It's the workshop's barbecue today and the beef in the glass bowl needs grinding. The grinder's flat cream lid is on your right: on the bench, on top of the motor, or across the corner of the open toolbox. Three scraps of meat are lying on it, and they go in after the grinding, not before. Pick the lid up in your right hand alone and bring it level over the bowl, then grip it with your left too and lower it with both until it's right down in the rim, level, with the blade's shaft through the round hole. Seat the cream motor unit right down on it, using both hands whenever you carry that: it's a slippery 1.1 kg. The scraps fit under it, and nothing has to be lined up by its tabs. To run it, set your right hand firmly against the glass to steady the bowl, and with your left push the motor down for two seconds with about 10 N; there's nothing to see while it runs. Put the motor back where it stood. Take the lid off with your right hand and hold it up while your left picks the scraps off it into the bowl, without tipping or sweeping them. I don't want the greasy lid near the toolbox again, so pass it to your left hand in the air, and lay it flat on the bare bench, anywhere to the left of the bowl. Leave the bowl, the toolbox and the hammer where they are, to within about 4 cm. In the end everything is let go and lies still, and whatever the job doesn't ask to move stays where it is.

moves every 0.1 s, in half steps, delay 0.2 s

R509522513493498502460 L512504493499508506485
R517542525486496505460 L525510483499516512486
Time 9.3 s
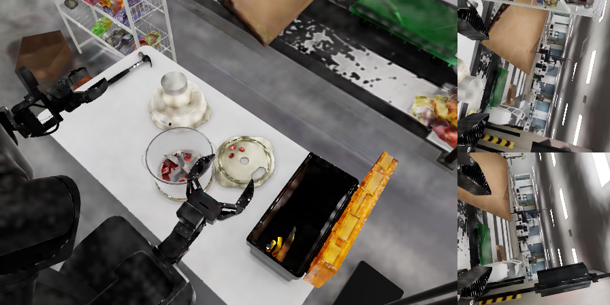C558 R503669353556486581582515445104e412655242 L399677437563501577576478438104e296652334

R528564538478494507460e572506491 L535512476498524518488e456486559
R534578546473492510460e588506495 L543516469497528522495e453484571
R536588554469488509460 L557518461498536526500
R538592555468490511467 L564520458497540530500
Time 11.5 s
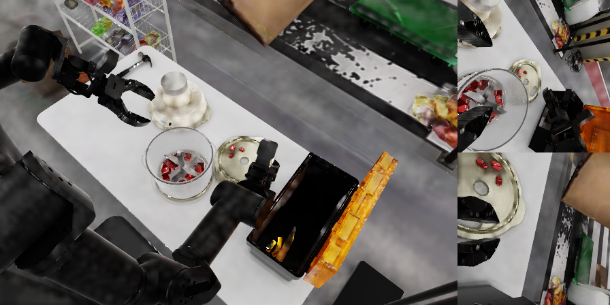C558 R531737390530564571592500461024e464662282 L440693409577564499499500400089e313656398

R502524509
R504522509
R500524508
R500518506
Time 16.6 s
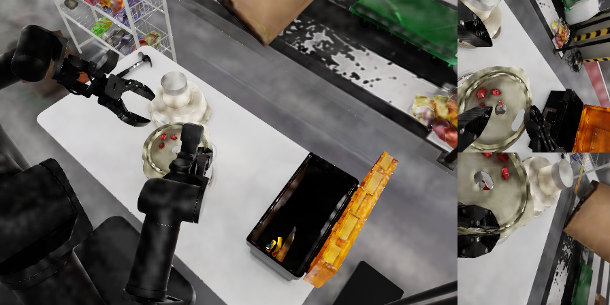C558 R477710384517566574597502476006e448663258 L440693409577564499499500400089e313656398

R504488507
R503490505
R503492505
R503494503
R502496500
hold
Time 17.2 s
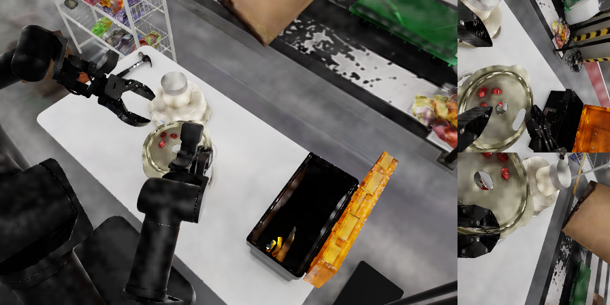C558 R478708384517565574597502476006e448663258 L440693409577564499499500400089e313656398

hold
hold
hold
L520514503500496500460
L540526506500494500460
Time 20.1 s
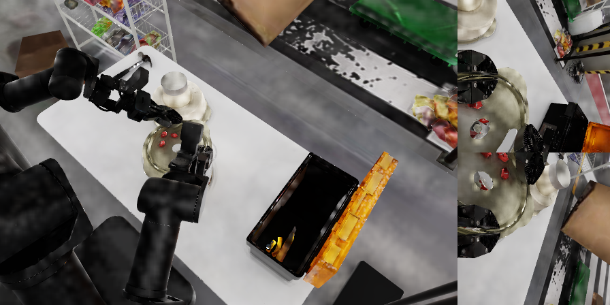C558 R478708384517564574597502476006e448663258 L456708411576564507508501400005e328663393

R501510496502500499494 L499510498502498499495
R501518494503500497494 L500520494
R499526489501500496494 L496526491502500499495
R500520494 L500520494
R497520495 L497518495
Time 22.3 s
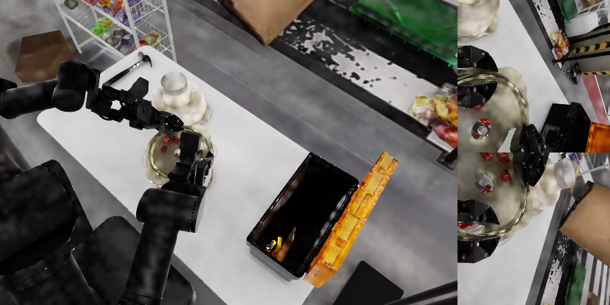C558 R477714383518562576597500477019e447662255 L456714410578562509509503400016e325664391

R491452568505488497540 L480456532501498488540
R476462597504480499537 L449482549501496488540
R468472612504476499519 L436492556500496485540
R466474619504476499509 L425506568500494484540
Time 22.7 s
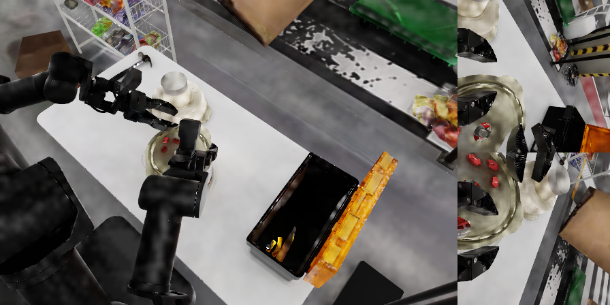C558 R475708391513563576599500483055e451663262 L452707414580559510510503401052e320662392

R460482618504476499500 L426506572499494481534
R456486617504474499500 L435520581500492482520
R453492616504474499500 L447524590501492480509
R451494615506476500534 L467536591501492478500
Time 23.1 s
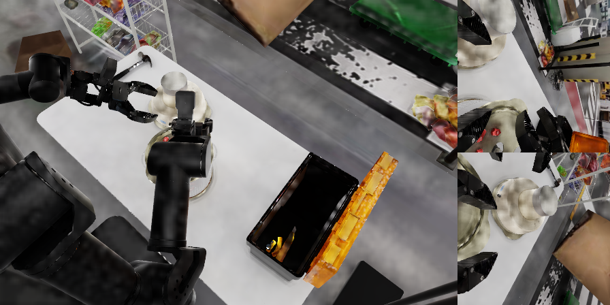C558 R467706413499562578600501501069e459664283 L439708429587548513514501401097e307657390

R447498613506476500534 L485540595504490476500
R449502605504478499526 L502536583504492476500
R453504599504480499510 L511530579505494479500
R462502577504484499500 L515522564504494483500
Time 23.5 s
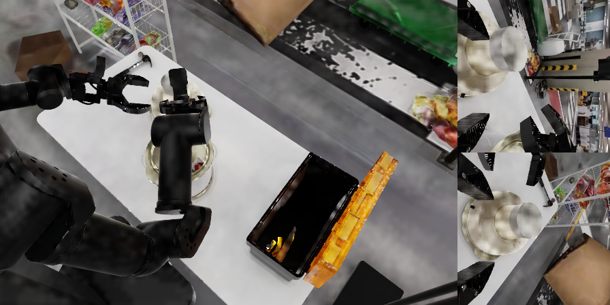C558 R456707435484560578598501519098e461661302 L432716447592534518519500402103e309660388

R473500559502488499500 L514516551503496486500
R490496533502494499500e509480531 L512502526502498492500
R498490516e512488511 L510492511
R507494506 L508488502
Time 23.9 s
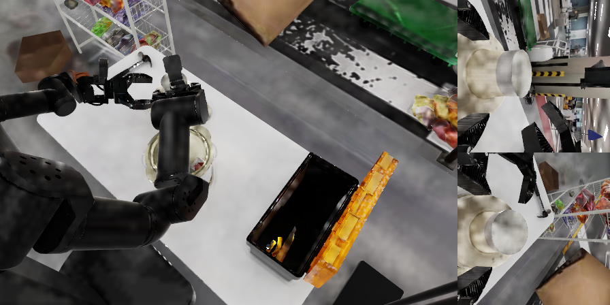C558 R448709449476559577596501529104e460658316 L433722458595524522522500403103e323664389

R500490506 L506490501
R500488506 L506490501
R500488508 L506490501
R500488506 L504492501
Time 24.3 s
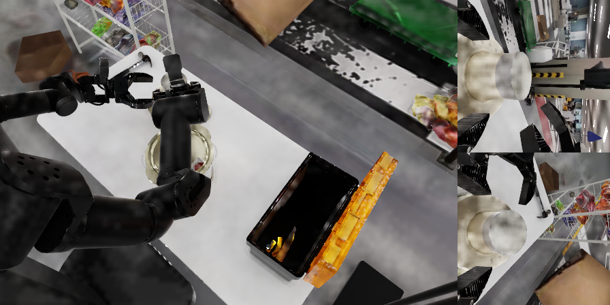C558 R448710449476560577596500530104e461656317 L433722459595524522523500403103e324664390

R499492504 L502494500
R500496502 L502498500
hold
hold
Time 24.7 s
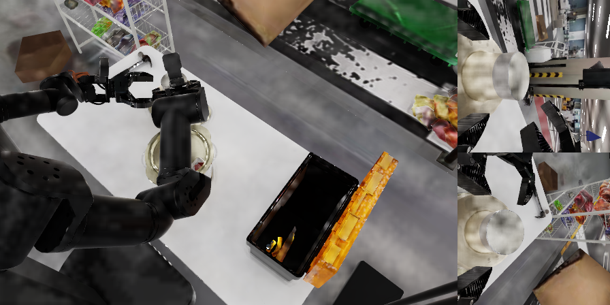C558 R448708450476559577596500530104e461656318 L434721459595523522523500403103e324664390

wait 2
R496514524 L525508506
R491526543502498500500 L546516514
R491526529 L541506508
R495528519 L533504508
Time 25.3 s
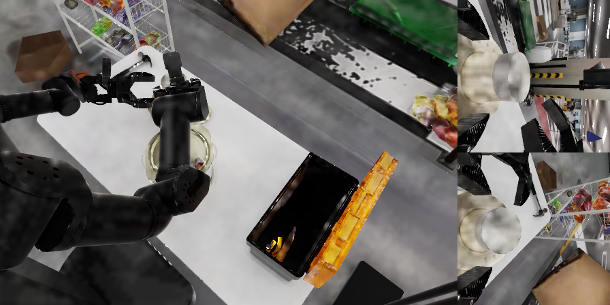C558 R448709454476558578595500530104e460656320 L436723460595523522523500403103e327664391

R494526523500498500500e498480533 L531508510
R488522524e500476533 L535506507
R501520511 L521500505
R496514509 L516500502
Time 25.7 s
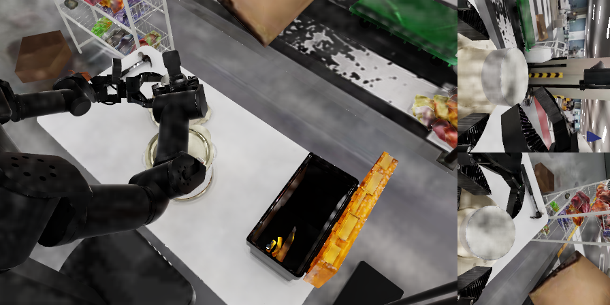C558 R445713459474557578595500531104e458653327 L443724462595523522523500403103e336665393

R498514510 L516504504
R495514511 L518502502
R496514509 L516502502
R496512509e503482519 L516502502
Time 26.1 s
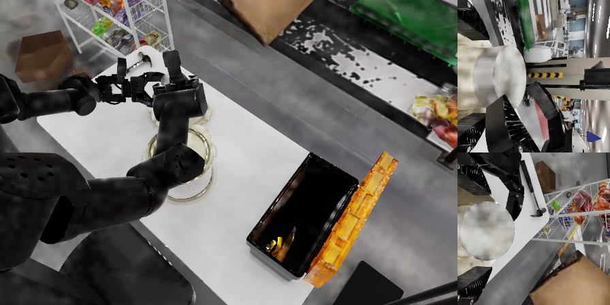C558 R445715462475557578595500531104e456650331 L447725463595523522523500403103e341664394

R498512508e505478520 L516502502
R503514505 L514500501
R500512500498500500460 L506502500500500500460
R500506498498500500460 L502500499500500500460
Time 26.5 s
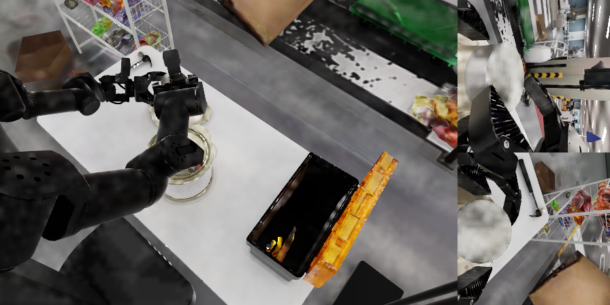C558 R444717465474557578595500531104e456647335 L450725463595523522523500403103e345663395

R502504499500500500460 L500502500500500500460e500494510
R499504498500500500460 L500502500500500500460e500494510
R499504498500500500460 L500502500500502500460
R497504497500498500460 L500502500500500500460
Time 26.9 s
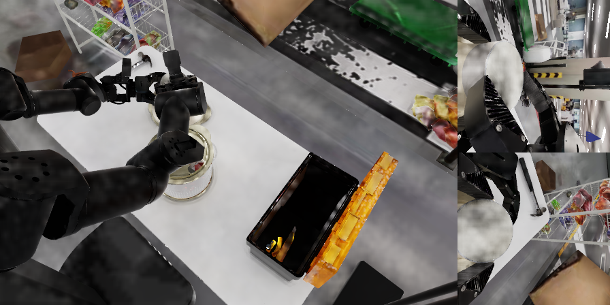C558 R444717465475557578595500531095e456646336 L450725463595522522523500403097e346663396

R497504497
R497504497
R497504497
R497504497
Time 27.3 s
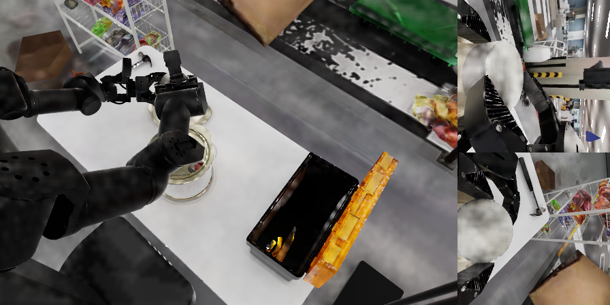C558 R445717465475557579595500531095e456646336 L451725463595522522523500403097e345663396

R497504497
R497502497
R497502497
R497504497
R497488497 L498486500
R497474497 L498472500
R497440495 L497438495
R498414491 L500412494
R500394490 L502392490
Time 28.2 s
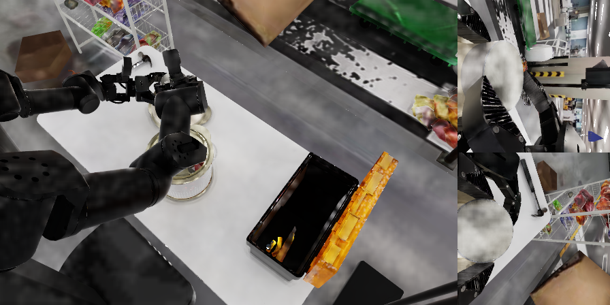C558 R445715463475558577595500531095e459646334 L451723462595524521522499403097e340663395

R501388488e555476477 L503386488
R501382486e552470482 L503382486
R501384486 L503382486
R502388476 L504388476
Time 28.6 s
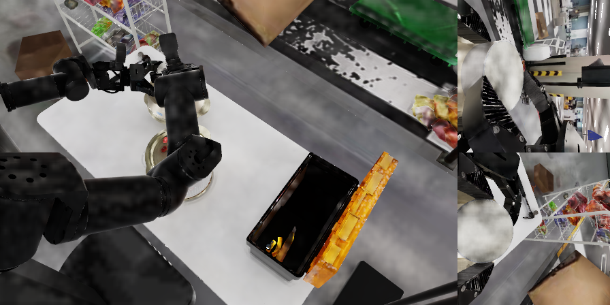C558 R445697460475558577595500531095e469644328 L451704458594525521522500402097e325662395

R504392468 L506390468
R508422452 L510422453
R510450443 L512448443
R509472438 L511472439
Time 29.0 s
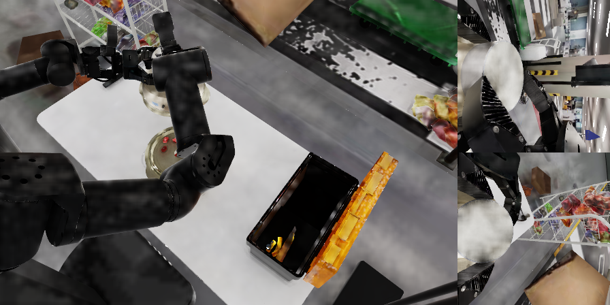C558 R446677453474558578595500531095e477640323 L452685452595524522523500403097e316658396

R510484436 L512482437
R511490433 L513490433
R511498433 L511496433
R511496431 L513496433
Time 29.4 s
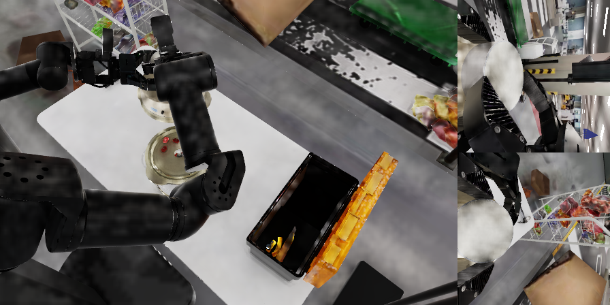C558 R447672441474557578595500532095e482641312 L453680439595523522523501403097e313659393

R512496429 L514494429
R511496431 L513496431
R511496431 L513496433
R512496429 L513494431
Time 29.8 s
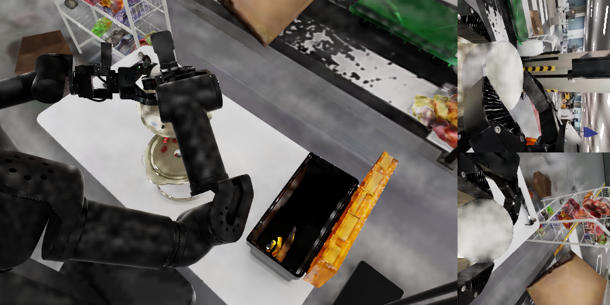C558 R449672427474557578595500532095e486642299 L455680425595523522523501403097e312661389

R511498433 L513496433
R511498431 L513496433
R512496429 L512494429
R511496431 L511494433
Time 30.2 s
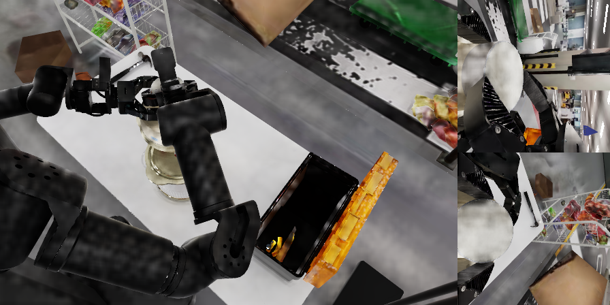C558 R451672413474557578595500532095e488640285 L457680411595523522522501403097e312663384

R511498431 L513496433
R511500433 L512498435e510512469
R509500440e497470437 L510498443e509510471
R506500467e496486466 L506496468
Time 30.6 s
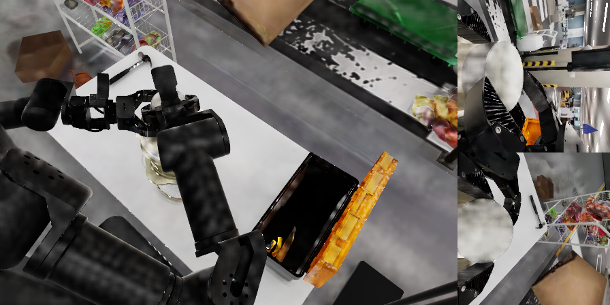C558 R453672399474557578595500531095e489635270 L459680397595523522522501402097e313665379

R505510479 L505506481
R505516479 L504514483
R503518478 L505516481
R502516490 L504514493
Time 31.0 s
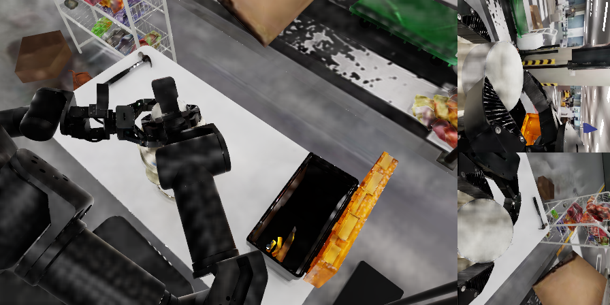C558 R454674392474556578595500531095e489631262 L460681390595523522522501402097e314666375

R501516496 L502514499
R500518498 L502514500
R500514498 L502512500
R500512498 L502510500
